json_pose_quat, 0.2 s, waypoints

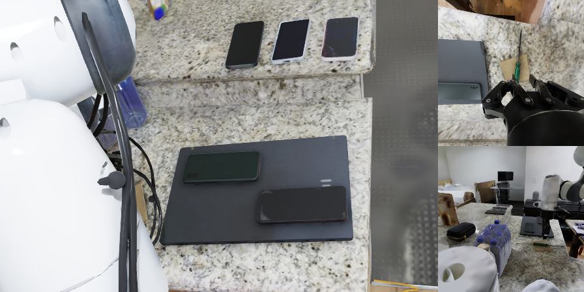R 477 265 85, 2 4 -100, 3 100 4, 43. Camera -144 -184 789, 69 21 -69, 6 -97 -24
{"arm": {"position": [0.477, 0.265, 0.085], "rotation": [0.008, 0.016, 1.000, 0.021], "gripper": 0.043}}

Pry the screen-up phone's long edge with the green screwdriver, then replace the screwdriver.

{"arm": {"position": [0.484, 0.263, 0.079], "rotation": [-0.001, 0.033, 0.999, 0.002], "gripper": 0.044}}
